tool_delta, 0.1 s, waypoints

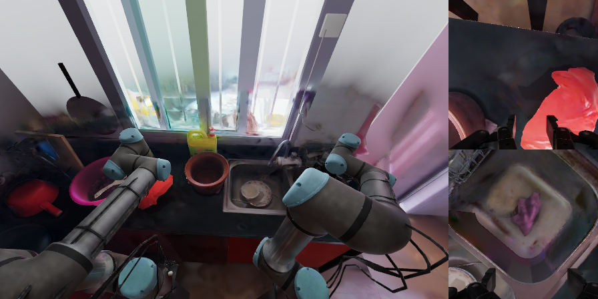R 539 812 551, 0 100 -1, 61 -1 -79, 87. L -327 758 524, 9 99 4, -99 10 -11, 41. Camera 1113, 1 72 70, 100 -1 0

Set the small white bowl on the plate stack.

R500500501501499502501 L511401509503498478501
